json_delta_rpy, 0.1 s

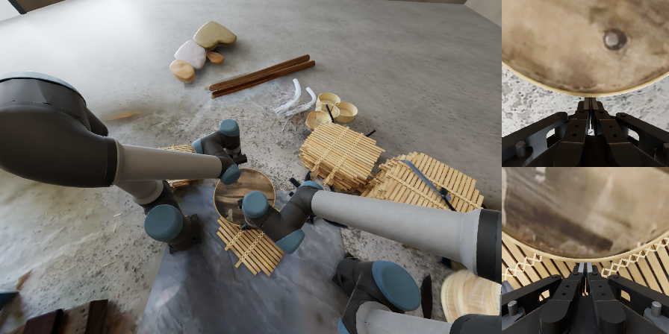R 92 61 65, -1 -2 -100, 52 -85 1, 1. L 371 233 72, 1 1 -100, -53 85 0, 1. Camera -58 41 792, 52 13 -84, 23 -97 -1

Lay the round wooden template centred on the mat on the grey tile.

{"right": {"position": {"x": -16.9, "y": -11.4, "z": -0.7}}, "left": {"position": {"x": -17.4, "y": -10.9, "z": -0.5}, "grip": 0.00}}
